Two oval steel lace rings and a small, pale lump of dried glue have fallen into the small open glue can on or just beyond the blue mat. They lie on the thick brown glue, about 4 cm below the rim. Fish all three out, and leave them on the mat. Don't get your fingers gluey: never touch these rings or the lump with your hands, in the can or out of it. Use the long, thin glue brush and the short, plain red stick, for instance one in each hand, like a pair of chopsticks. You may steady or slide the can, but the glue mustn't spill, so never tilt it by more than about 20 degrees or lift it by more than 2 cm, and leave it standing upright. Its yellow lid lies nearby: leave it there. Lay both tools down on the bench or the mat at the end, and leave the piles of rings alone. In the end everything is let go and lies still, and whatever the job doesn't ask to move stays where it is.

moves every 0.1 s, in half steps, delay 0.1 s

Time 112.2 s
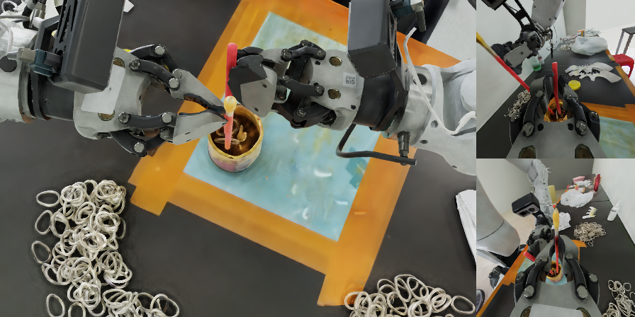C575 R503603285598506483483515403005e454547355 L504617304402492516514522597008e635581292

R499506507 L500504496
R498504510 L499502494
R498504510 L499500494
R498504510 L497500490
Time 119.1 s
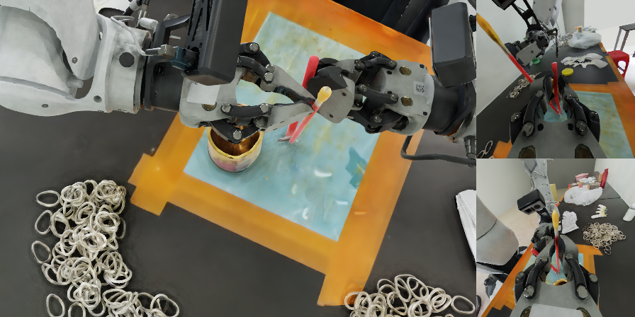C575 R523612291598506484483515403005e458545351 L524625306402491515513522597008e648578297

R497484495 L503490510
R497456495 L502460504
R498432496 L501436502
R493416495497504499496e473440525 L496418500501502502493
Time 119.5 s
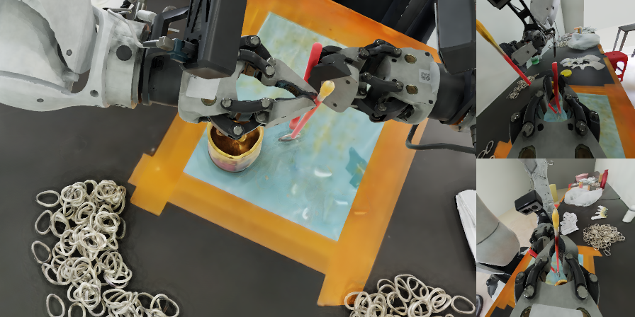C575 R523605291598506484483516403005e456540353 L525618307401492515513522597008e650575296

R488416495e474440529 L491418500501504502493
R466436495493512499496 L470440495503514501493
R451462496492516502496 L457464491504522500493
R460484501496512502496 L464482487503514501493e473514491
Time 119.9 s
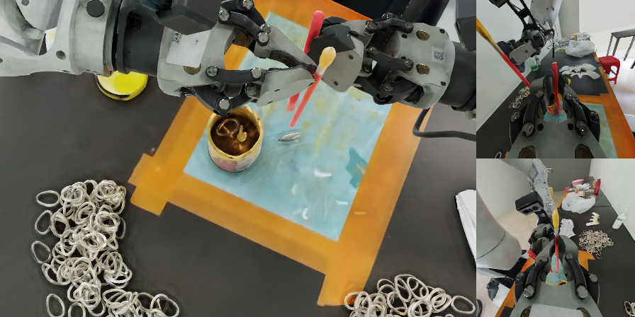C575 R517594292597506477476513404005e451532358 L520607307403492524522519596008e651572294

R467490497496512500496 L469494487502512499493e473518496
R467494497494512501496 L469502493504512498493
R465496498496512502496 L469500489502510499493
R474496498496510502496 L476498492503510501493
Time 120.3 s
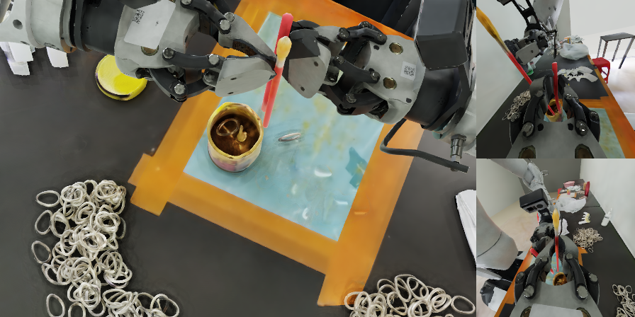C575 R510593292595506469468511406005e447530363 L513606305406492533531517594008e644575291

R478496498496508500496e500488504 L480498492503508501493
R483496498497506499496e502490499 L484500495502506499493
R492498497 L490500498
R491496496498504501496 L490502498500504500493
